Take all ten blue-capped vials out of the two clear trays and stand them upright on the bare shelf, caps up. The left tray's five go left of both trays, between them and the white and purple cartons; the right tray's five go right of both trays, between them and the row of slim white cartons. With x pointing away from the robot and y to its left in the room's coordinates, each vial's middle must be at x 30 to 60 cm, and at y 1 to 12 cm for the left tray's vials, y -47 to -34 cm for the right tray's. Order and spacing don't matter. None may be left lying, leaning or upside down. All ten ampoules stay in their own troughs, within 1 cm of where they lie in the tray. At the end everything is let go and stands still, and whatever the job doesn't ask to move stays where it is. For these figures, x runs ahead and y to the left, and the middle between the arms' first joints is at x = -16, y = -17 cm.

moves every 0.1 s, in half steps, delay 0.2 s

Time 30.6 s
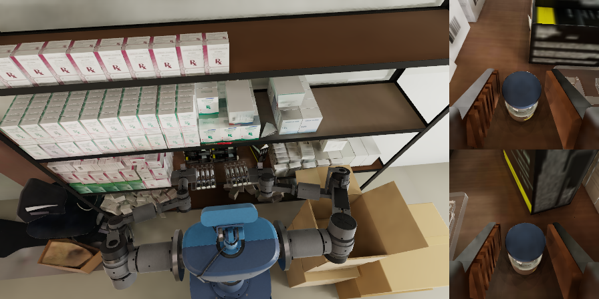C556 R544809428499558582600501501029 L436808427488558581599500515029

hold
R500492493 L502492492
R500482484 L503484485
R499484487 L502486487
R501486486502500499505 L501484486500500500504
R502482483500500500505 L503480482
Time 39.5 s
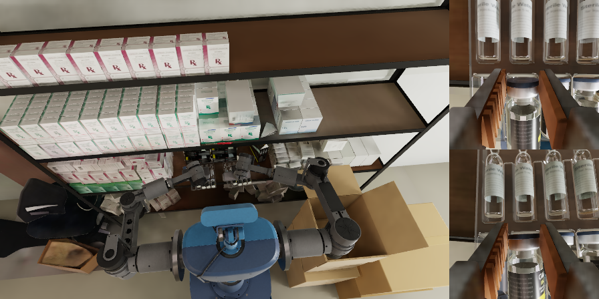C556 R507805409490590543599504514020 L457806406495596526599502511020

hold
hold
hold
R511494503507504500500 L495494503508500502500
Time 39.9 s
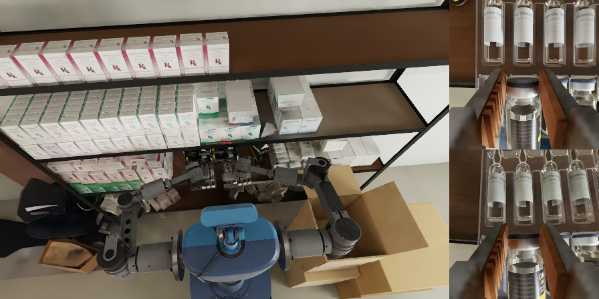C556 R507803409491588546599503515020 L457804406496595530599501511020

R522488506517508502500 L489488504517500502500
R525488506520506502500 L487486505519500501500
R519490505514504501500 L489490504514500501500
R522490506514506501500 L490492503516502500500
R525488506518506503500 L489490504519502501500
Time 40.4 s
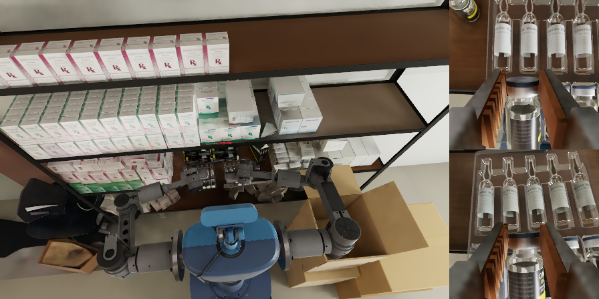C556 R511800411492582556599503510020 L455801407495591540599501511020

R525490506518506503500 L486490504519500501500
R522492506514506501500 L489492502514500501500
R522492506514506501500 L490494503515500503500
R525494506518506503500 L489492504519500501500
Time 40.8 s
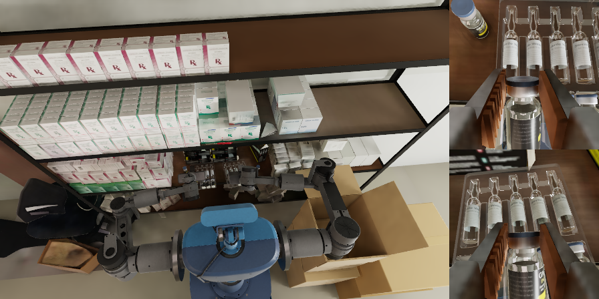C556 R516798412493574567600504506020 L452799408495585552599499510020

R526494505520506502500 L486494504521500500500
R520496502514504501500 L489496502514500501500
R521496504513504502500 L491498501514502501500
R526496505517508502500 L488496503519500501500
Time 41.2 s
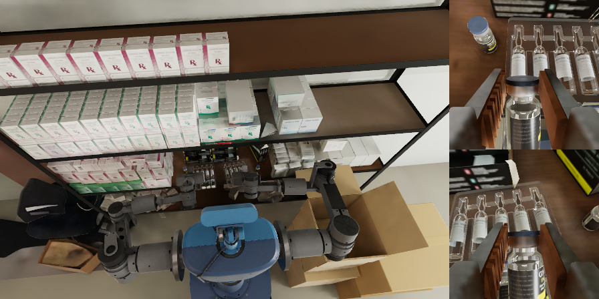C556 R520797413495566575600505502020 L450798409495578562599499510020

R528496504520508502500 L485498502519500501500
R520498502515504503500 L491498501514502501500
R521500504513504502500 L490500499514500501500
R526498505517506502500 L487500498517500502500
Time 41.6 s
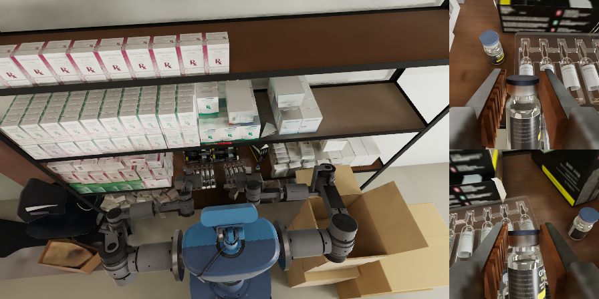C556 R526796414498555584600507498020 L447797410494568573600498510020

R528498504519506501500 L486502499519500501500
R524500502514506501500 L487502498516500500500
R524502502515506503500 L489502497514502501500
R526502501517506502500 L487502498517502502500
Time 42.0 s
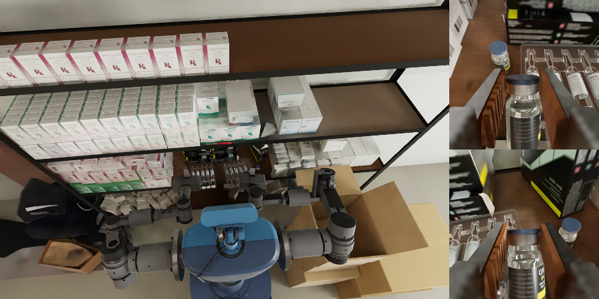C556 R531795415501544590599509495020 L445797410494558581600498509020

R528504500517506502500 L486504496517500502500
R526502501515504503500 L488504495514500501500
R526504501514504501500 L488502495516500500500
R528504500516504500500 L486504496517500502500
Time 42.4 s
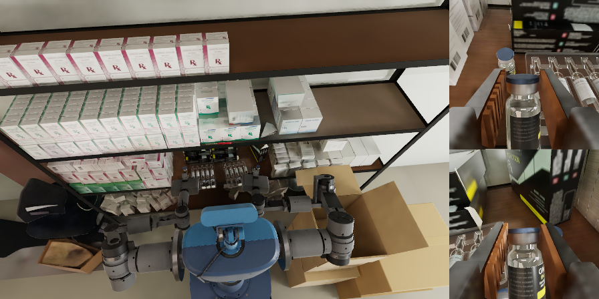C556 R536795416504533594599511492020 L443797409494549587600497508020

R527504498517504502500 L486506496517502502500
R525504499517504502500 L488504495517502502500
R527504498516502500500 L486504496515500503500
R527504498518502499500 L486504496517500502500
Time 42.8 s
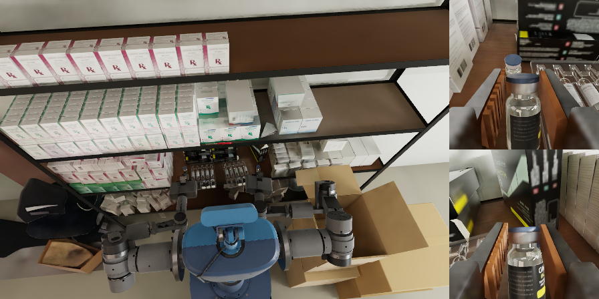C556 R542795416507520598598514490020 L440797408495536593600497507020

R527506498518504499500 L487504494517502502500
R524506498516502500500 L488504495515502503500
R526504497520502498500 L486504496518502503500
R528506496520502495500 L485504495521502504500
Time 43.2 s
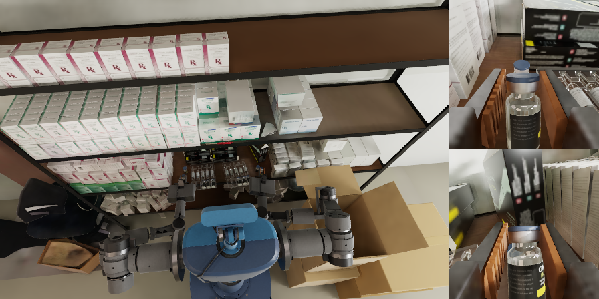C556 R548796416509506599598516490020 L437798407495523597600497506020

R525508495520502495500 L484506493521502504500
R515504498514502496500 L493504495513502502500
R512508497519502493500 L490506494517504502500
R518512494530502492500 L482508492529504502500
